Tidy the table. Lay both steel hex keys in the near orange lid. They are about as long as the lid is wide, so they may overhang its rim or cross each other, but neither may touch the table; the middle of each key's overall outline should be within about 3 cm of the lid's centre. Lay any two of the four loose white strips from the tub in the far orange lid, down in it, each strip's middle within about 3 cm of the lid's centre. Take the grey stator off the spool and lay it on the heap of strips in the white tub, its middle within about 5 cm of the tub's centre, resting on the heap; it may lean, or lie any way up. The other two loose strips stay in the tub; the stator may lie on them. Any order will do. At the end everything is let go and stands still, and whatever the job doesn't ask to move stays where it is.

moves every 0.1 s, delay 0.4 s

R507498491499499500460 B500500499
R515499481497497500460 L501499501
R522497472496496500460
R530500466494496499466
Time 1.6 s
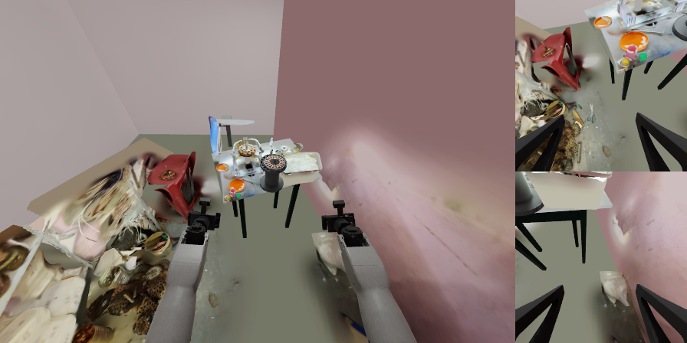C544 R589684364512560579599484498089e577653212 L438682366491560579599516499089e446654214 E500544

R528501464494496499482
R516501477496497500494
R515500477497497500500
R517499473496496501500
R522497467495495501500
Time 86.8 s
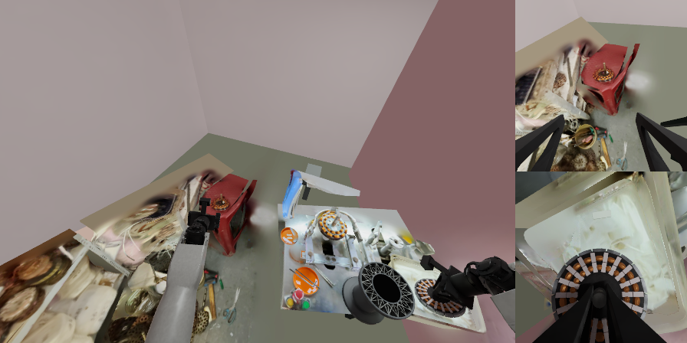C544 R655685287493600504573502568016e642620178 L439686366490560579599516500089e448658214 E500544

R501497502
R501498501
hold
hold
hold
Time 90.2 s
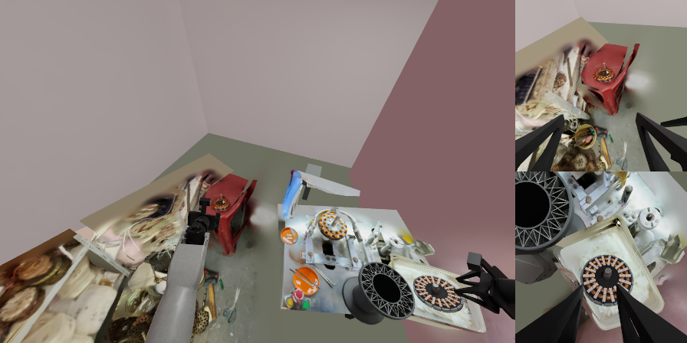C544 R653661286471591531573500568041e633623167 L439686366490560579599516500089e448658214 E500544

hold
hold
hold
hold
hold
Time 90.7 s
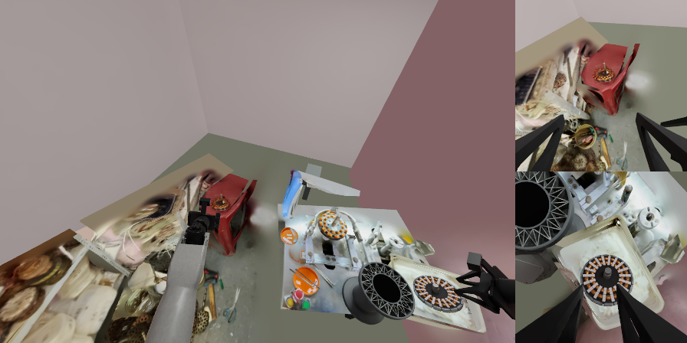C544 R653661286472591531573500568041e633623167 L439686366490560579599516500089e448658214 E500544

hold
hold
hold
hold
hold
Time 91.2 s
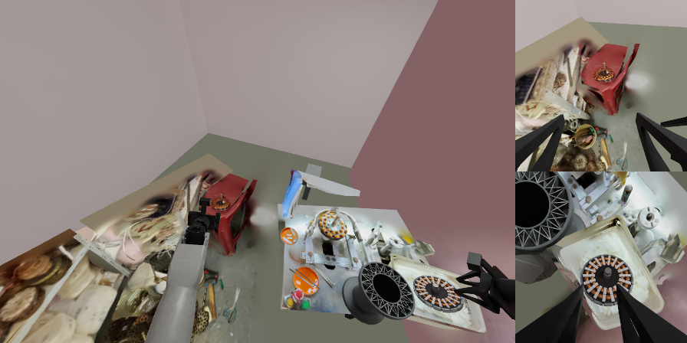C544 R653661286472591531573500568041e633623167 L439686366490560579599516500089e448658214 E500544

done
